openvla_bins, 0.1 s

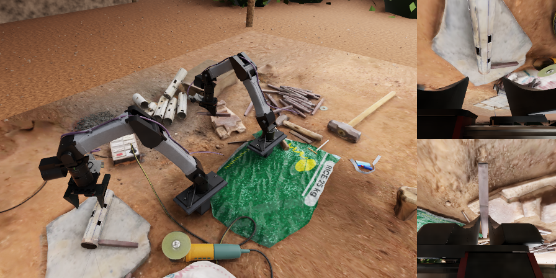R 32 -153 1561, -5 80 59, 21 -57 79, 18. L -432 236 940, 0 73 69, 100 -1 0, 86. Camera 966, 0 -79 -61

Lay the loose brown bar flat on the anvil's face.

145 124 131 128 120 123 0 128 128 128 128 129 127 255
